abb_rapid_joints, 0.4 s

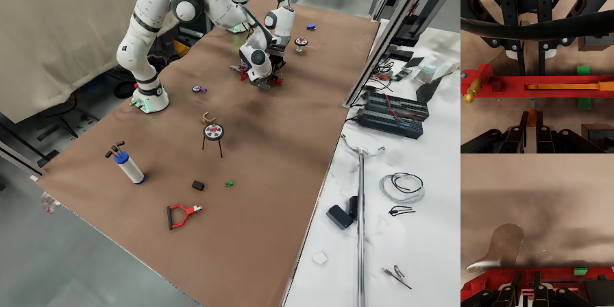R joints 27 39 13 -107 70 155 62, 497 -25 26, -2 64 -76, -100 -3 0, 19. L joints -37 38 -6 -106 -15 154 61, 495 46 29, 1 -26 -97, -100 -2 -1, 12. Camera 855 -1124 852, -29 49 -82, 87 49 -2
T_ROB_R: MoveAbsJ [26.8,39.0,13.1,-107.2,70.1,154.5,61.9], vmax, fine, tool0;
T_ROB_R: g_MoveTo 19.3;
T_ROB_L: MoveAbsJ [-36.9,38.5,-6.5,-106.4,-14.8,153.8,61.2], vmax, fine, tool0;
T_ROB_L: g_MoveTo 12.4;

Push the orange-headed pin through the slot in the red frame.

T_ROB_R: g_MoveTo 19.8;
T_ROB_L: MoveAbsJ [-38.2,40.0,-6.1,-103.8,-14.1,152.8,59.5], vmax, fine, tool0;
T_ROB_L: g_MoveTo 0.0;
